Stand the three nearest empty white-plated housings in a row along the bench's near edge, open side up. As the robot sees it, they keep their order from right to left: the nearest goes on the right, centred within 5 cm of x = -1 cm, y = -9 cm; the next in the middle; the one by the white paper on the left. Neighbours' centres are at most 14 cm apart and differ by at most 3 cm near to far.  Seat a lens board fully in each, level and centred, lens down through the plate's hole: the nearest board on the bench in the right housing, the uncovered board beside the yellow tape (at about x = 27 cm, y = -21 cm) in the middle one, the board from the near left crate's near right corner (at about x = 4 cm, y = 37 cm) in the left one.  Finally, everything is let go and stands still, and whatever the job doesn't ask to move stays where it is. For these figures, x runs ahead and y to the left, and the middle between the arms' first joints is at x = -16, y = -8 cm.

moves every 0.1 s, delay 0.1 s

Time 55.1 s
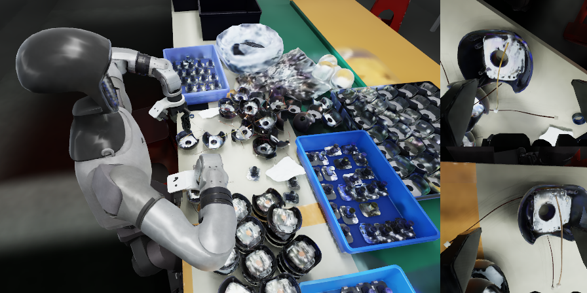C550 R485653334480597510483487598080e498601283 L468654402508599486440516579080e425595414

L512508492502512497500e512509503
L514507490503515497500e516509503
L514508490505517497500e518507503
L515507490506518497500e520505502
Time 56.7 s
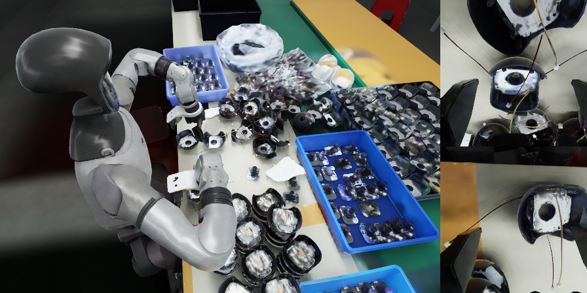C550 R485653334480597510483487598080e498601283 L485654396520598502493500600080e442596415

L502499499
hold
hold
hold
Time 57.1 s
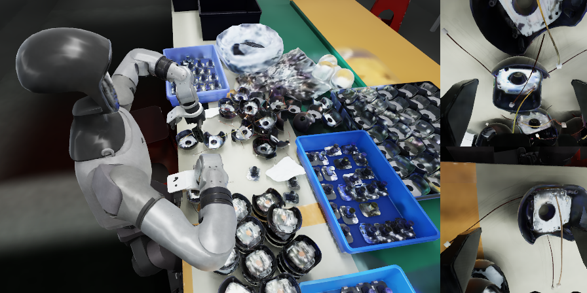C550 R485653334480597510483487598080e498601283 L486654395520598502495499600080e443596415

hold
L501506500
L502512499
L502513500
L503513501500500500500
L503514501
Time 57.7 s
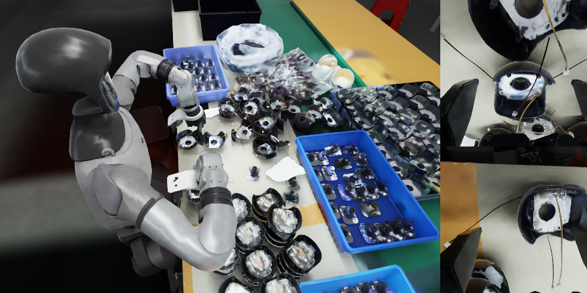C550 R485653334480597510483487598080e498601283 L486658395520598501496500600080e444598415

L503517500500501500500
L503517501
L505516501500501500500
L508515502
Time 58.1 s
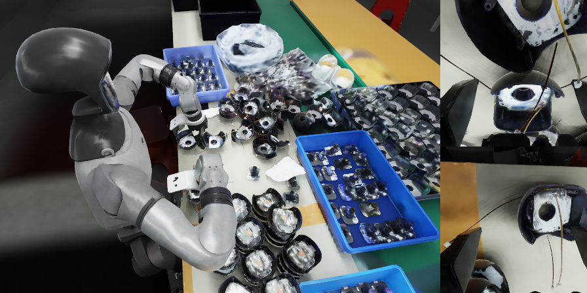C550 R485653334480597510483487598080e498601283 L487663394519598500497500600080e445601415

L509514502
L510510503
L511507502
L511504502
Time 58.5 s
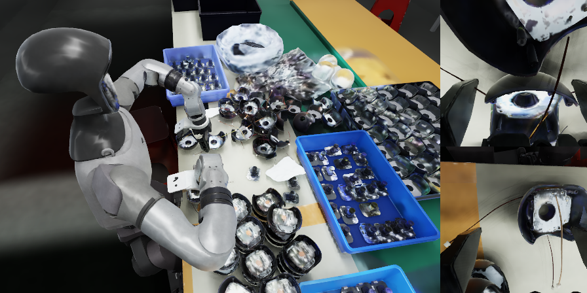C550 R485653334480597510483487598080e498601283 L491667394520598500498500600080e449604414

L510502502
L509501503
L509501502
L509501501
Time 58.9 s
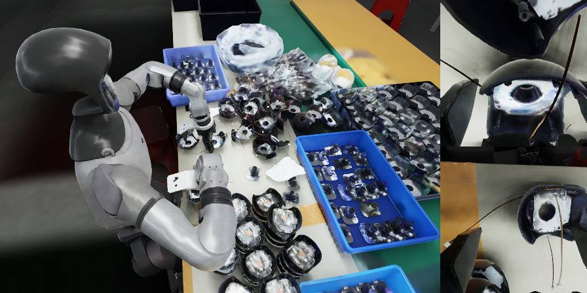C550 R485653334480597510483487598080e498601283 L494668395520598500497500600080e452605413

L507501501
L504500502500501500492
L502499502500501500492
L501499501500500500484
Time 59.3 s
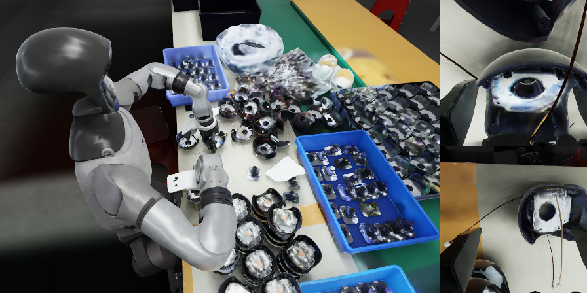C550 R485653334480597510483487598080e498601283 L496669395519598500498500600076e454605412

L501499500500500499484
L501499500500500499484
L501499500500500500492
L500500500500500500492
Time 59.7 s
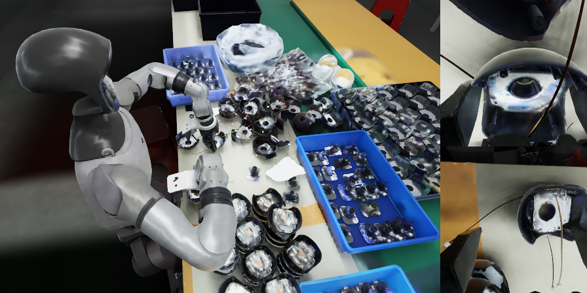C550 R485653334480597510483487598080e498601283 L496669395519598500498500600072e454605412

L499495498500500500492
L498489496
L496485493
L496484491
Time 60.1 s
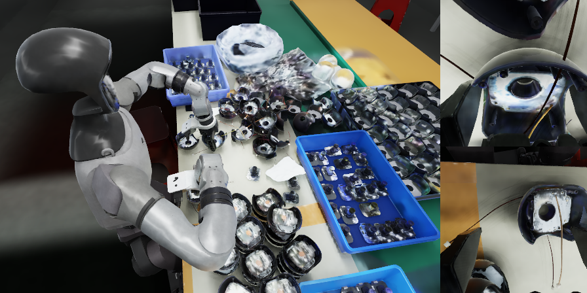C550 R485653334480597510483487598080e498601283 L496667395519598501498499600072e453604412

L497490493
L499495495
L500498497
L500498498
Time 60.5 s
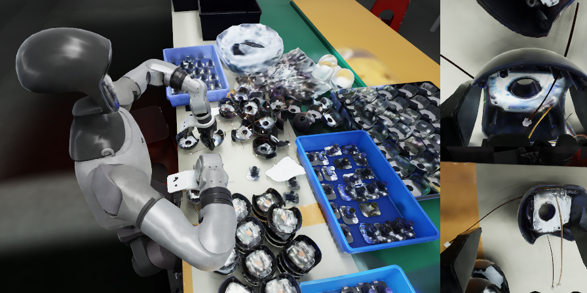C550 R485653334480597510483487598080e498601283 L494664393519598501498500600072e452603413

L500498498
L501498499
hold
hold
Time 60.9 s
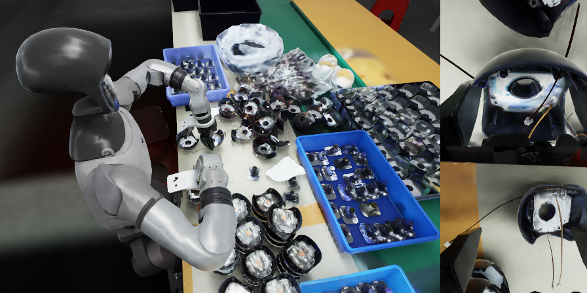C550 R485653334480597510483487598080e498601283 L494664393519598500499500600072e453603412

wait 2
L500500496500504500490
L501500492500509500490
L502501487501515500490
L502501484501519500490
L501501487501515500490
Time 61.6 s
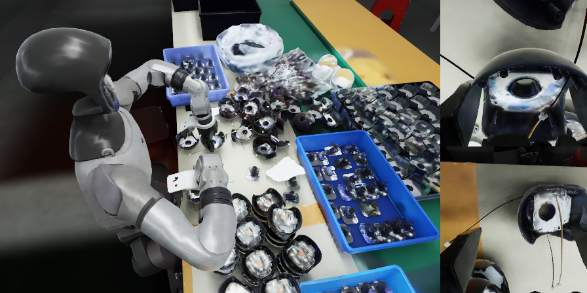C550 R485653334480597510483487598080e498601283 L495663390519598497509501600072e454603412

L499501488501515500490
L497500486501516499490
L497500487501515499490
L496500487501515499490
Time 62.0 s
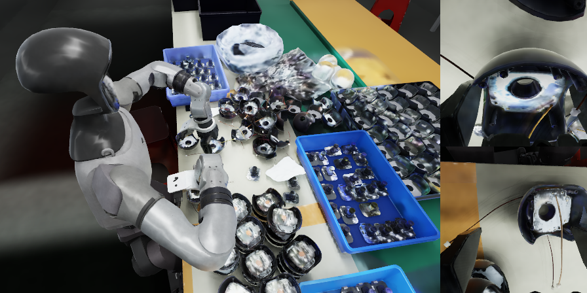C550 R485653334480597510483487598080e498601283 L495663385519598494526501596072e456603411

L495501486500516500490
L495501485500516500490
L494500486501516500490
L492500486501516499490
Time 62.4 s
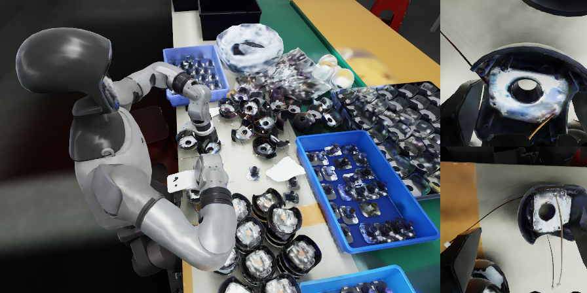C550 R485653334480597510483487598080e498601283 L493663380517598491543501590067e458603410

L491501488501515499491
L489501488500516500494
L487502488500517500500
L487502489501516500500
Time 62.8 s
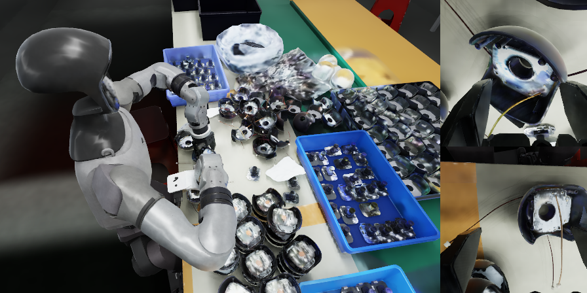C550 R485653334480597510483487598080e498601283 L490663376516598488558501582056e458604410

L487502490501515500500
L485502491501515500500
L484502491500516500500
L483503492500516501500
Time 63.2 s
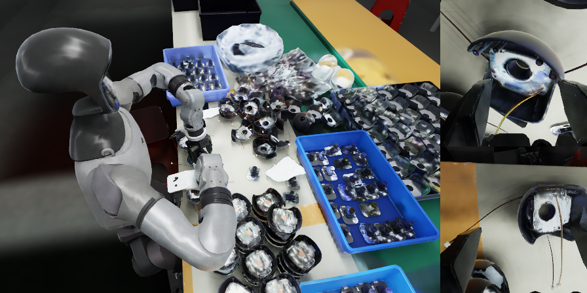C550 R485653334480597510483487598080e498601283 L486663372514598485571500570056e458604410

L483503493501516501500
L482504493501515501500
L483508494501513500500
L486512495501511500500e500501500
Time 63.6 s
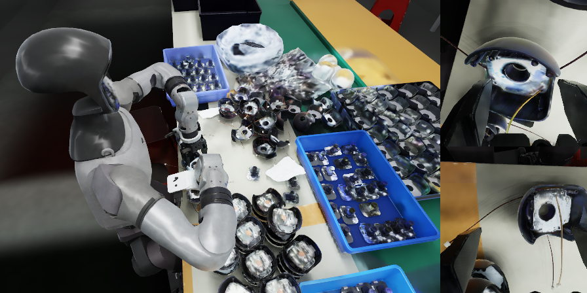C550 R485653334480597510483487598080e498601283 L481663370511598483582501557056e458604410

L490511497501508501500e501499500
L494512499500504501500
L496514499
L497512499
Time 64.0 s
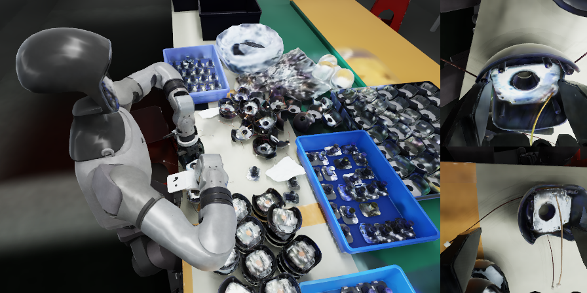C550 R485653334480597510483487598080e498601283 L479666369510598482587500550056e458604410

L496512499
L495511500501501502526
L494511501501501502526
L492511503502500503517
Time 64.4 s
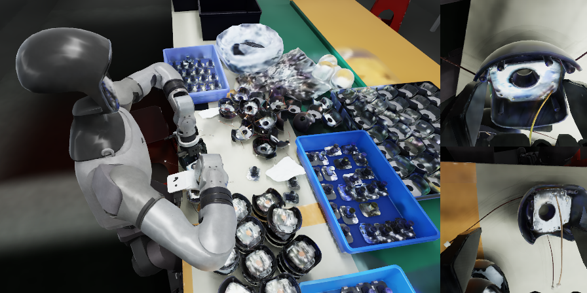C550 R485653334480597510483487598080e498601283 L480666368513597481587499550071e458604410

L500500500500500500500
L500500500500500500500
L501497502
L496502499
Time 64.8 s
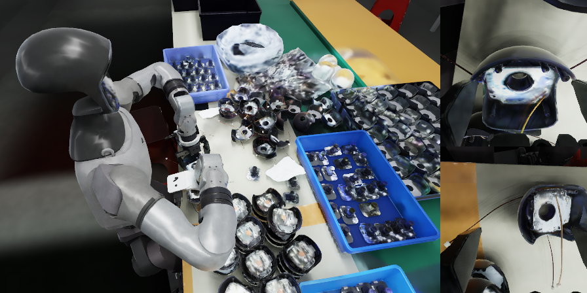C550 R485653334480597510483487598080e498601283 L481666370513598482586498551080e458604410

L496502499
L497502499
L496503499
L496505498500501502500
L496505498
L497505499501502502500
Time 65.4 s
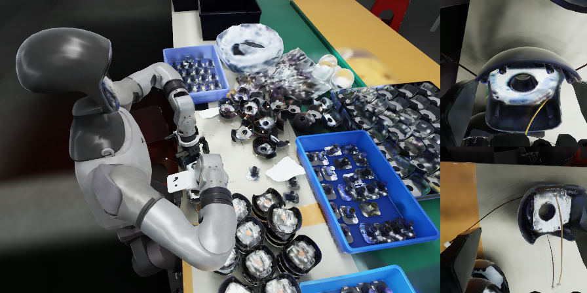C550 R485653334480597510483487598080e498601283 L480666369512598482586499550080e458604410

L498505501
L498506500501501502500
L499505501
L498504500e504495498
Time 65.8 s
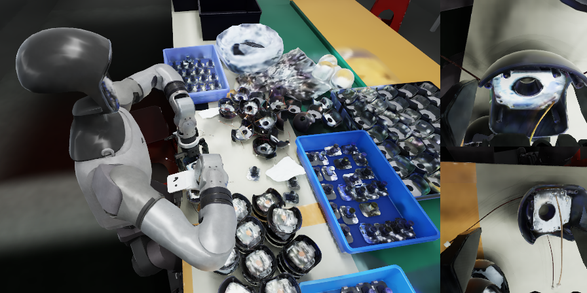C550 R485653334480597510483487598080e498601283 L479667369510598482587501549080e459605409

L499503501501501501500e504493499
L498503500
L497503500
L498502500
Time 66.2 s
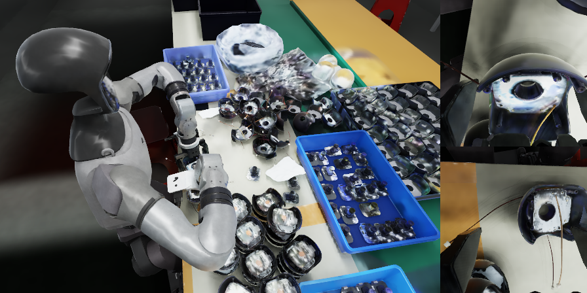C550 R485653334480597510483487598080e498601283 L479668369509598483587501549080e460603409

L499501500
hold
L500501500500500500492
L500500500500500500492
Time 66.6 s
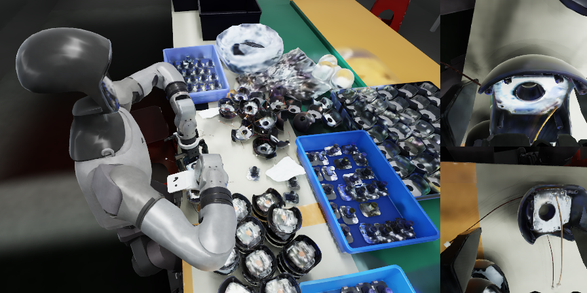C550 R485653334480597510483487598080e498601283 L479668369508598483587501549079e460603409

L500500500500500500484
L500500500500500500484
L500500500500500500484
L500500500500500500492
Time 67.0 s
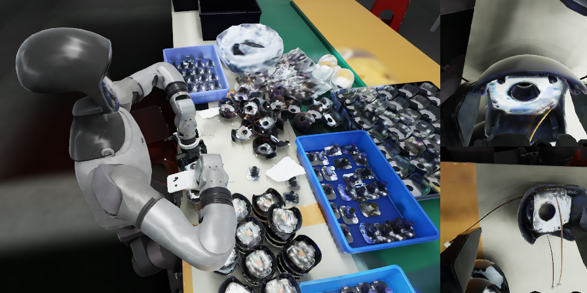C550 R485653334480597510483487598080e498601283 L479668369508598483587501549071e460603409

L500500500500500500492
L499500501500500500492
L499499501
L498499501
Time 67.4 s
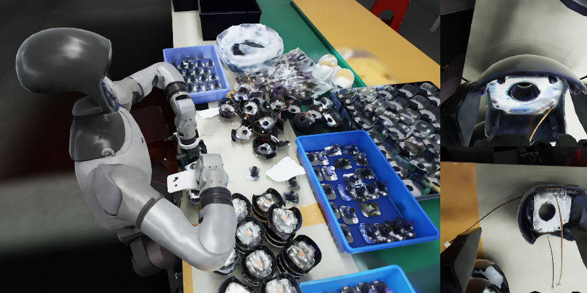C550 R485653334480597510483487598080e498601283 L479668369508598483587501549071e460603409

L497499501
L497500502
L497501501500500499490
L497501500
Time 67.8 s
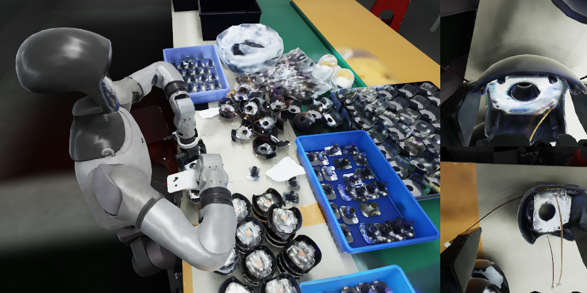C550 R485653334480597510483487598080e498601283 L478668369508598483587501549071e459603409

L498501500
Le501495500
Le501495500
L498501500500499501514
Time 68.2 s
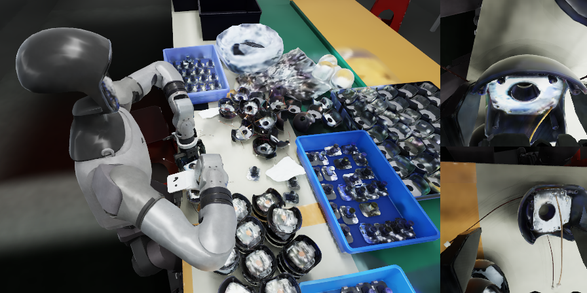C550 R485653334480597510483487598080e498601283 L478668369509598483587500548071e459603409

L498501500500499501510
L498500500500500501508
hold
hold
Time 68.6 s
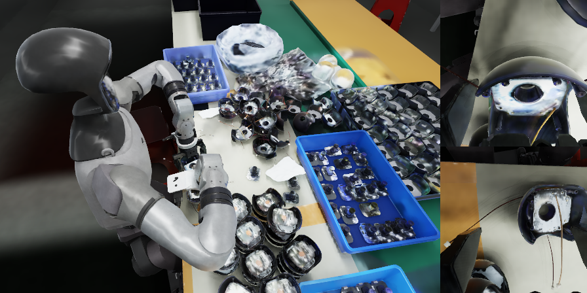C550 R485653334480597510483487598080e498601283 L477669369509598482587501549080e459602409

hold
L501495500
L500491500
L499486500
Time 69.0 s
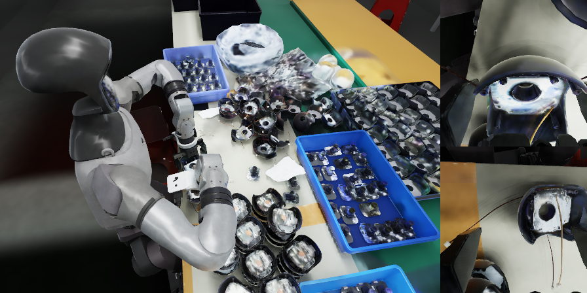C550 R485653334480597510483487598080e498601283 L478668369509598483587501549080e459601409

L499483500
L500485500
L499485500
L499484500
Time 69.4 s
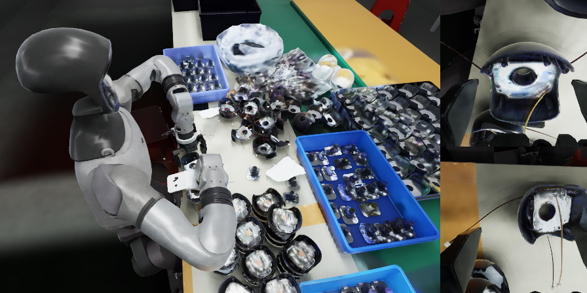C550 R485653334480597510483487598080e498601283 L478663370510598483587500549080e459598410

L499483500
L499485500
L498485501
L498484503
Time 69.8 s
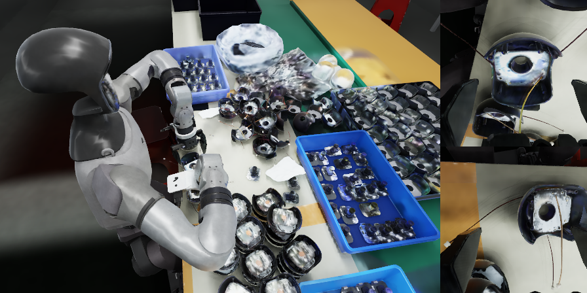C550 R485653334480597510483487598080e498601283 L478657370510598483587500549080e458594410

L498483503
L498483503
L498484503
L499488503
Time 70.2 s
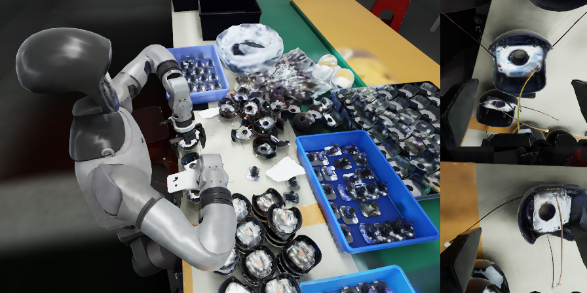C550 R485653334480597510483487598080e498601283 L477652372510598483587500549080e455590411

L498488503
L498487504
L499487504
L499492502
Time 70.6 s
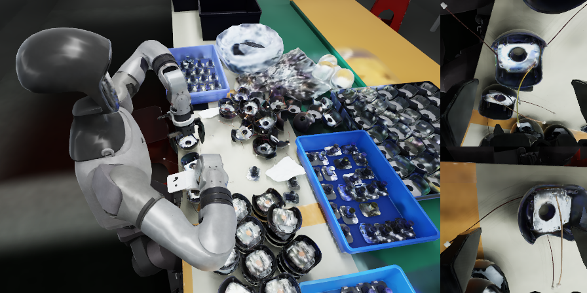C550 R485653334480597510483487598080e498601283 L477647373510598483587500549080e453588412

L501496501
hold
L502499500
L502499500
